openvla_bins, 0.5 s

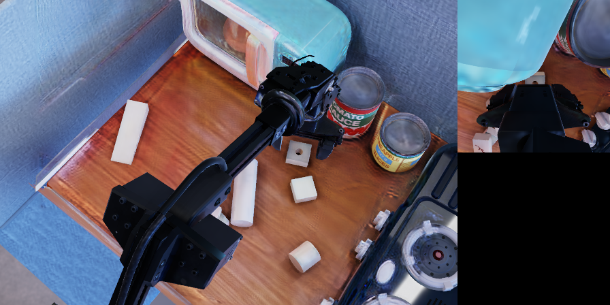R 96 -15 813, 0 42 91, 97 21 -9, 48. Camera 778, 0 -41 -91

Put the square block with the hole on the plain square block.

130 134 143 130 126 129 255
